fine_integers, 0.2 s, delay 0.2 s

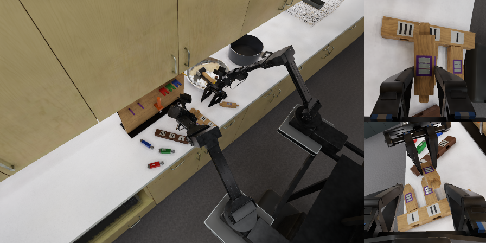R 466 -107 148, 10 93 -34, 92 -22 -32, 64. L 477 1 82, -16 -58 -80, -97 -5 23, 30. Camera 85 525 1132, 35 -39 -86, -75 -67 0
46595,-10697,14779,-17197,-10667,-8729,6439,47715,125,8192,19057,-16789,3740,2990

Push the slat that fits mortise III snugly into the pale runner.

48673,-11686,9154,-17776,-14552,-7923,6496,50695,1894,4186,19782,-19967,3811,1608
